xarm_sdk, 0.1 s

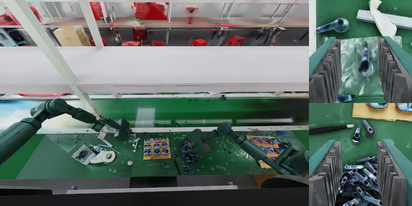R 288 -235 141, -7 49 -87, 99 14 0, 25. L 438 180 55, -2 -50 -87, -100 4 0, 25. Base. Camera 60 0 930, 64 -2 -76, -2 -100 1
right.set_servo_cartesian([287.8, -235.3, 141.3, 179.9, -29.9, 98.3])
right.set_gripper_position(262)
left.set_servo_cartesian([437.9, 179.6, 55.1, 180.0, -29.8, -92.0])
left.set_gripper_position(268)
base.move(0.0, 0.0, 0.0)

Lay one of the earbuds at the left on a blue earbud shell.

right.set_servo_cartesian([287.7, -235.4, 141.3, 180.0, -29.8, 98.2])
right.set_gripper_position(269)
left.set_servo_cartesian([435.0, 176.8, 43.8, 180.0, -29.8, -91.2])
left.set_gripper_position(264)
